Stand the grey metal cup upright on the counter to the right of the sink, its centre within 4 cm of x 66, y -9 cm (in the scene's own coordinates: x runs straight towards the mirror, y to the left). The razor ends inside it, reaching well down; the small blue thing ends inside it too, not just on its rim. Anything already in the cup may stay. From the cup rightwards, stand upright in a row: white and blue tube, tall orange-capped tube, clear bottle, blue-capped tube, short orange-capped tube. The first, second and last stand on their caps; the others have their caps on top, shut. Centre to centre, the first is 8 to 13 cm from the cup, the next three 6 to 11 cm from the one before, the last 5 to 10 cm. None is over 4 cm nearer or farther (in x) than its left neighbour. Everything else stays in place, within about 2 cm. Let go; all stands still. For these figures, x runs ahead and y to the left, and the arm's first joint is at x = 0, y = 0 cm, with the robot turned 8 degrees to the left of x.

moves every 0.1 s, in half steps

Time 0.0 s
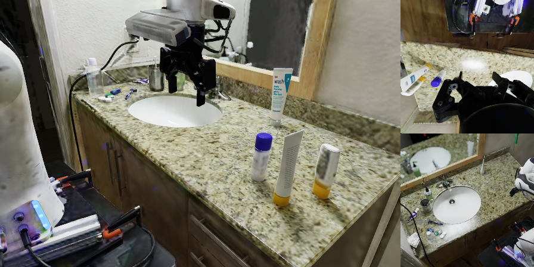C525 R491552402499599512428491568087e390448346

R492490533500496500490
R484480564500492498490
R475470607500488498487
R470462635500488498495
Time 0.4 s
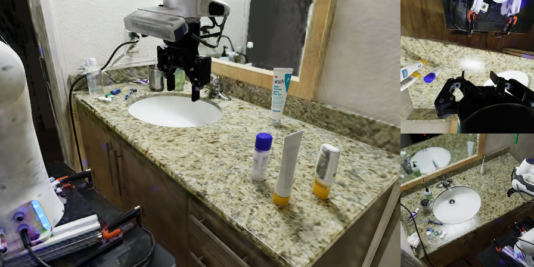C525 R489551408499599512425491565076e391448346

R469460649500488498491
R469464653500488498500
R472468652500488498492
R474472652500488500500
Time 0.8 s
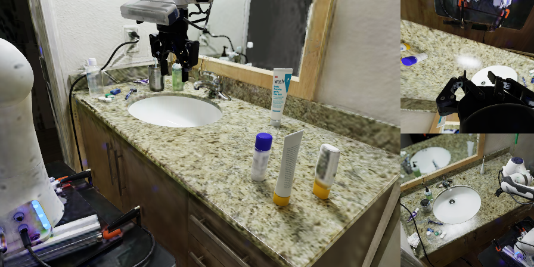C525 R481546432500599513419493558064e395446350

R475474655502488500493
R477476657502488499500
R476478659500488498494
R476478661500488498500
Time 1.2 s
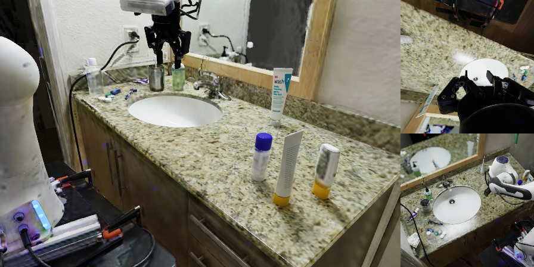C525 R475542454501599513414494551057e401444359

R475480663502488499494
R477480665502488499500
R476484667502488499493
R474484669502488499500
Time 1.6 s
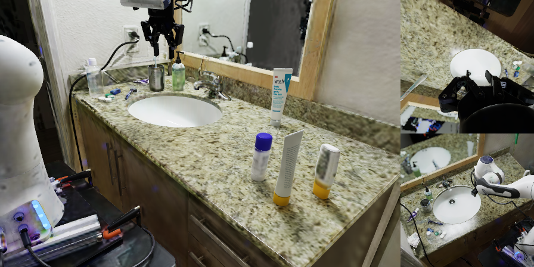C525 R470540476501599514410495544050e407444371

R472488668502488499494
R471488670502488500500
R472490668502488500494
R470492668500488500500
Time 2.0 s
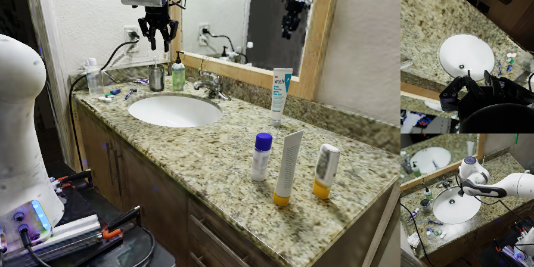C525 R464538499501599516407496536044e413446385

R468494665498486500493
R469496663498486500500
R471498664497486497494
R471502662497488495500
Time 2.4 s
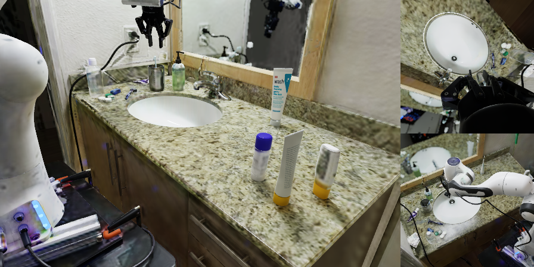C525 R457538522500599517404495528037e418452401

R469506661497488495500
R467510663497488495500
R468518661497488495500
R468524659499488496500
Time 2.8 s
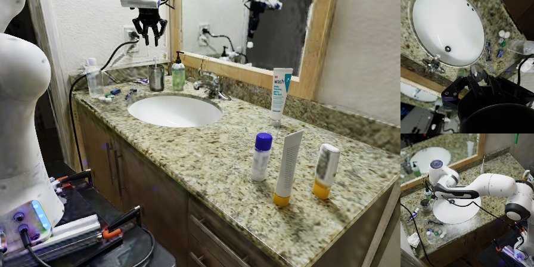C525 R450541543501599517402497520035e421462417

R469536649499488496500
R470546637499488496500
R473556615499490496500
R475562597499492496500
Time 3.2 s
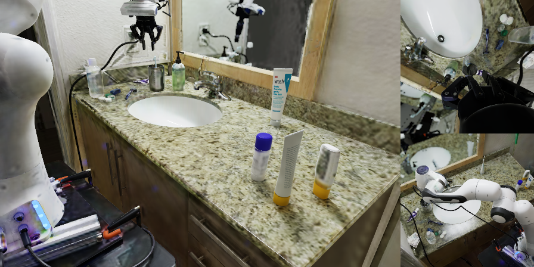C525 R443549560501599517401498513035e421478433

R481564567501492496500
R487562544501492496500
R492552525501494496500
R496540516503494497500
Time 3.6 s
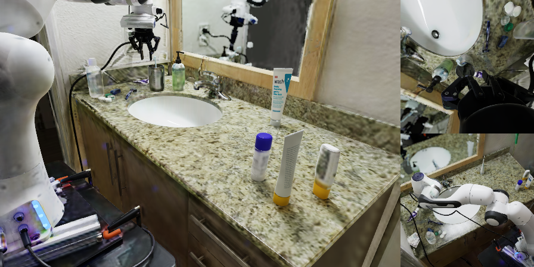C525 R439560566501599515401499511035e420487439

R501518513505494497500
R502504509505494497500
R503496505503496497500
R503494503
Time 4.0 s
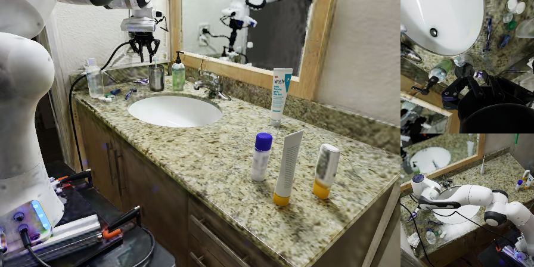C525 R439562567501599516400499510035e420488439

R504494501
R504494501
R504494501
R504494501
R504494501
R504494501
R502496500
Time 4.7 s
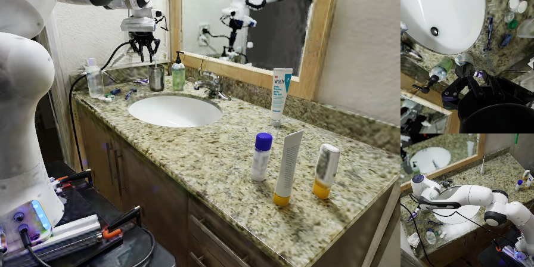C525 R439562567502599517400500509035e420488440

R500496498
R500496498
R500496498
R501496496
R503496497
R503496497
R503496497
R501496496
R503496497
R501496496
R501498496
R501498496
R501498496
R501498496
R505520503
R509544513
R509556515
R508560517
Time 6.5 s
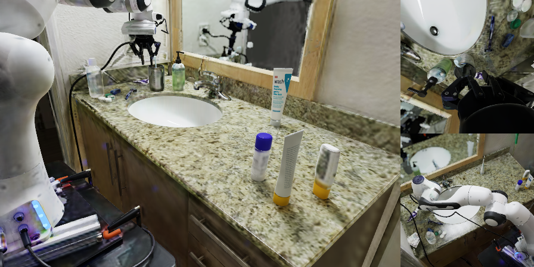C525 R440565567502599517400500508035e420489440

R506552516
R507540514
R505524512502500500464
R506512510502500500464
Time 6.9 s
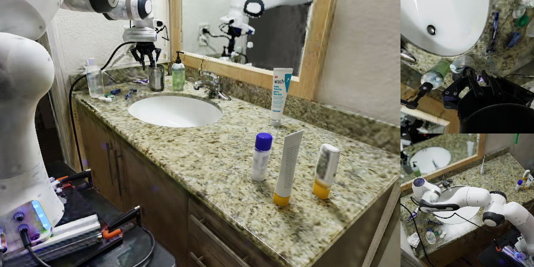C525 R440572568502599517400500508027e421492441

R506506510502500500468
R504504507502500500478
R504504507500500500488
R502506507500500500492
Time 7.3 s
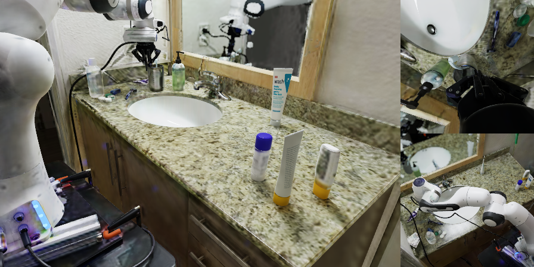C525 R440572569502599517400500508008e421492441

R502506507500500500492
R502504507500500500492
R502504507
R502506507
R502504507
R502504507
R508482500
R512460495500504500492
R536448464500510500492
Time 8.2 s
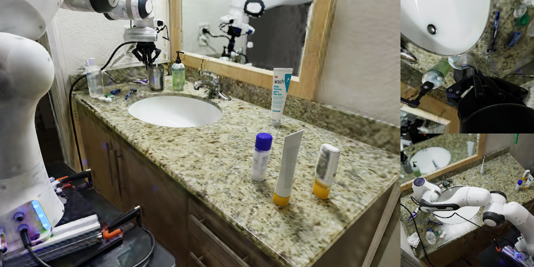C525 R441570569502598517400500508008e421491440

R556440432500514500492
R578444394498520501492
R590452366498524501492
R594460350499528504492
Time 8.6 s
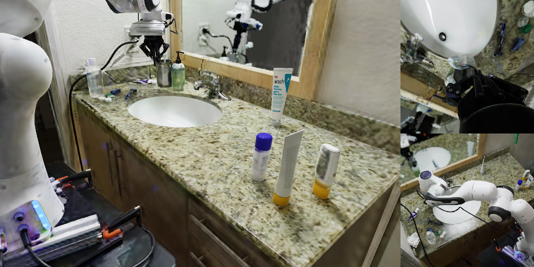C525 R453564558504598517401502515008e424480433

R589466343499530504492
R585472342499530504492
R581474343501530504492
R579476349503530505492
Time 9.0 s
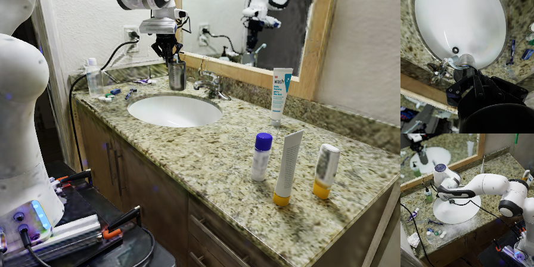C525 R469561537506599515404502527008e427466420

R580476353503528505492
R584478356503528503492
R587478361503526503492
R588480365505526503492
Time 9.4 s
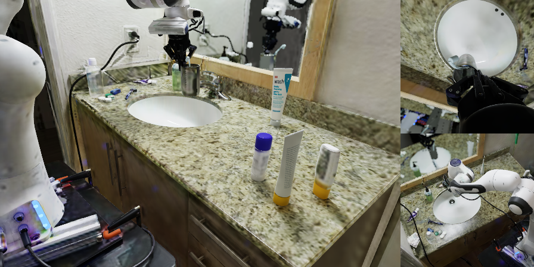C525 R484560516508599513408503539008e427457408

R589480370505526503492
R592482375505526503492
R593482379505524503492
R595486384507522504492
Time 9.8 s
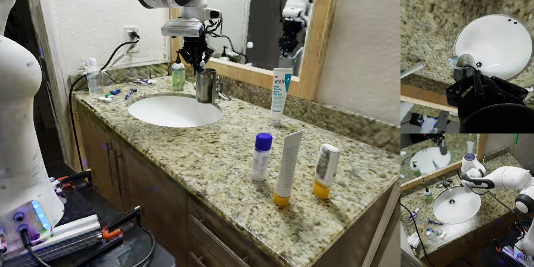C525 R499559495510599512413503550008e427453399

R599488387508522502492
R602492390508516502492
R604494392506510501492
R607500401506504501492
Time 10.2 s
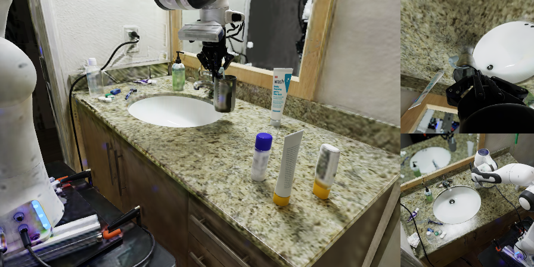C525 R513560479510599512417502556008e429451394

R612504409506502501492
R608514430506502501492
R605526452506502501492
R589538490506502501492
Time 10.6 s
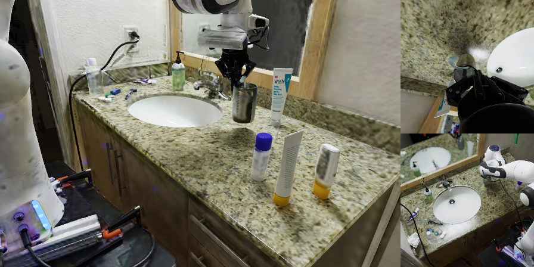C525 R528563462510599512417502556008e433452392

R576546519506502501492
R558544533
R543540536
R533530531
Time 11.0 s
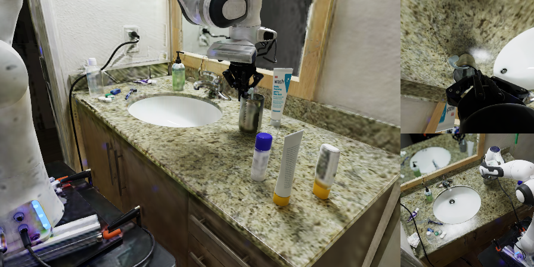C525 R533571461509599512417501556008e438456395

R528520528
R500500500500500500492
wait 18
R507490506
R512480511502502500492
R518482517504502501492
R523484522
R527488525
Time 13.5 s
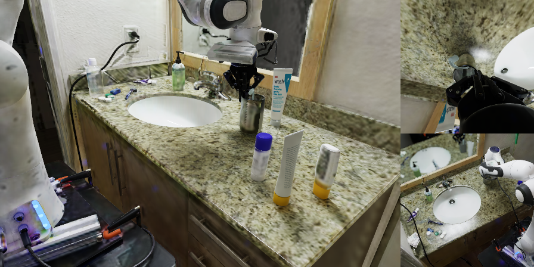C525 R534571462510599512417501556008e439456396

R525490525
R523500522
R520506519
R518506519
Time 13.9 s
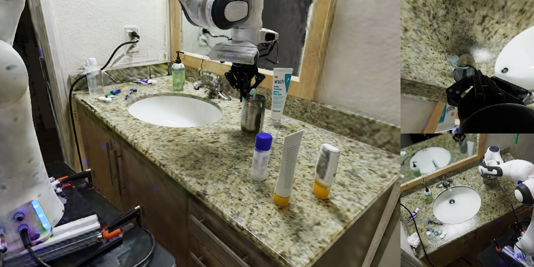C525 R535571463510599512417501556008e439457397

R518506519506504501492
R516508518506504500492
R516508518506502500492
R516508518
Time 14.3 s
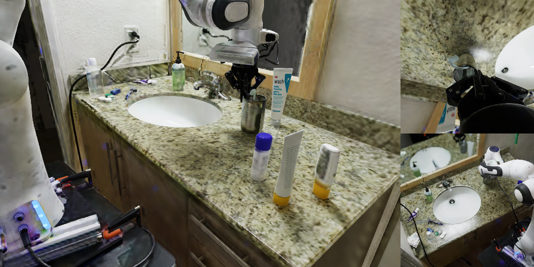C525 R535572463509599512417501556008e440457397

R516508518
R516508518
R516508518
R515508516
R512508511
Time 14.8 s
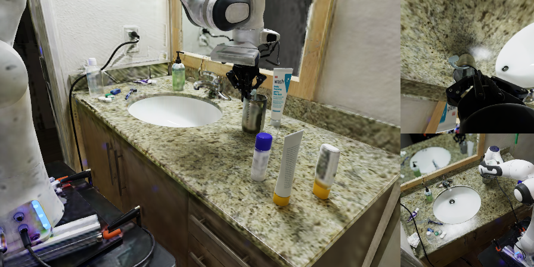C525 R536572464510599514418500557008e440457397

R508508508
R503508505
R500508502
R498508501
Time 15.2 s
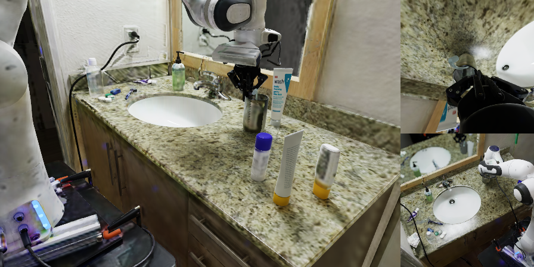C525 R538572465510598515418500557008e441458398

R498508501
R498508501
R498508501500500502525
R498508501500500502525
R498508500500500502524
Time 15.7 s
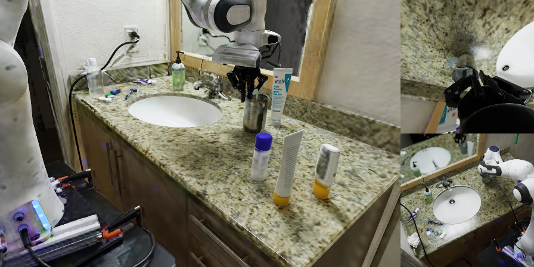C525 R537573465510598514418500557018e441458398

R500500502500500500515
R500490502500500500505
R500486502
R500484502
R498486501
R498486501
R496486501
R496486501
R496488501
R494456499
R492426498
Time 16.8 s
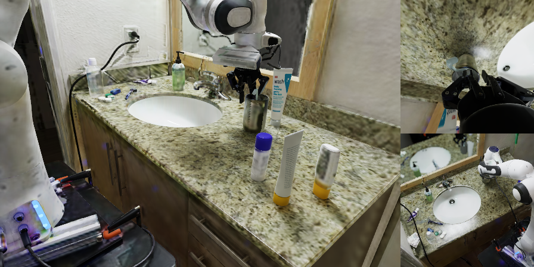C525 R538573465510598514418500557033e442459398

R472406505500500500509
R450398510500500500509
R411404527500500500513
R378418541500502500506
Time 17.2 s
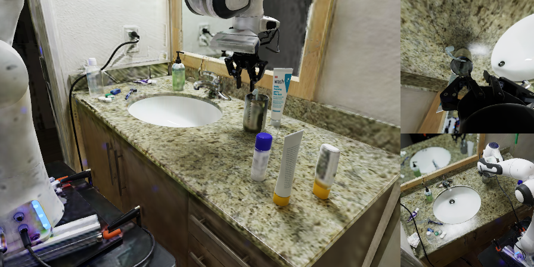C525 R536563469511598517417499556043e439456396

R351436551498502500511
R334448551496504499506
R333456549497504497509
R336460545
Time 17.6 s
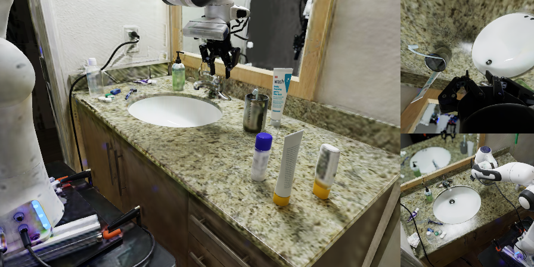C525 R513556484510598518417498556057e429451394

R340466544499504496509
R347468544501504494500
R350472545501506494508
R352474545502506492500
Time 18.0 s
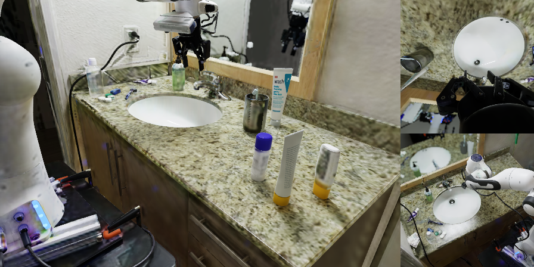C525 R491553495510598520417498556066e421449392

R352476545502506492508
R354476546502504492500
R356478546502504492507
R358478547502504492500
